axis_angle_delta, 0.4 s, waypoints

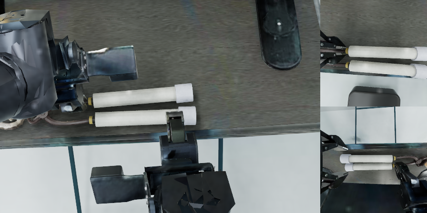R 447 -31 90, 74 1 -67, 67 1 74, 54. L 534 139 41, 8 -10 -99, -100 -4 -8, 9. Camera 142 11 925, 39 -2 -92, -6 -100 0

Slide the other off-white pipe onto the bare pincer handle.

right position: -2.7 -2.7 2.7; rotation: 0.29 0.88 0.38 0.5; gripper: 7.0
left position: 0.4 1.4 -0.9; rotation: -0.87 -0.48 0.11 3.8; gripper: 0.0
